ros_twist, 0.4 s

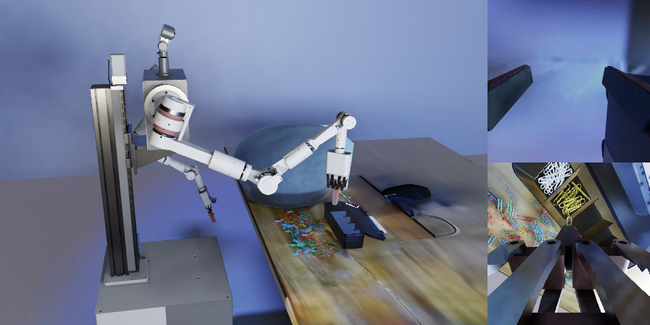R 656 -399 120, -4 -5 -100, 74 -67 1, 0. L 284 431 -336, 30 0 -95, 1 -100 0, 78. Base. Camera 26 -1959 873, 17 92 -34, 98 -18 0

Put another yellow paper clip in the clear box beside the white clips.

right_twist: {linear: {x: 0.033, y: 0.024, z: -0.032}, angular: {x: 0.03, y: -0.03, z: -0.04}}
right_gripper: {position: 0.000}
left_twist: {linear: {x: 0.000, y: 0.000, z: 0.000}, angular: {x: 0.00, y: 0.00, z: 0.00}}
left_gripper: {position: 0.078}
cmd_vel: {linear: {x: 0.000, y: 0.000}, angular: {z: 0.000}}
